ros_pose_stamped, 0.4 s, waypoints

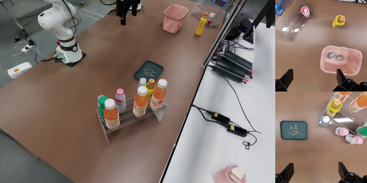R 552 -568 525, 0 2 -100, -1 -100 -2, 87. L 600 567 537, 3 0 -100, 12 -99 0, 88. Camera 888 -1139 884, -24 54 -81, 87 49 6
right_pose: {position: {x: 0.5516, y: -0.5680, z: 0.5248}, orientation: {x: -1.000, y: 0.003, z: 0.001, w: 0.011}}
right_gripper: {position: 0.0874}
left_pose: {position: {x: 0.6002, y: 0.5666, z: 0.5371}, orientation: {x: -0.998, y: -0.060, z: -0.015, w: 0.001}}
left_gripper: {position: 0.0876}

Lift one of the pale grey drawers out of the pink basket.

right_pose: {position: {x: 0.5455, y: -0.5330, z: 0.4919}, orientation: {x: -1.000, y: 0.003, z: 0.001, w: 0.011}}
right_gripper: {position: 0.0458}
left_pose: {position: {x: 0.5891, y: 0.5463, z: 0.4885}, orientation: {x: -0.999, y: 0.045, z: -0.014, w: -0.019}}
left_gripper: {position: 0.0452}
